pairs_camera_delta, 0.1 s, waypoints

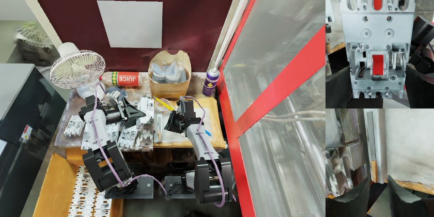R 28 101 901, -43 2 90, 87 29 41, 27. L -101 41 777, 84 -21 50, 36 -47 -81, 73. Camera 921, 2 -49 -87

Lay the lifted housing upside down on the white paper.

R: position x=+1 y=-15 z=-26 rotation rx=+1.3 ry=-12.0 rz=+2.4 grip=+11 | L: position x=+0 y=+0 z=+1 rotation rx=-0.1 ry=-0.4 rz=+0.3 grip=-42
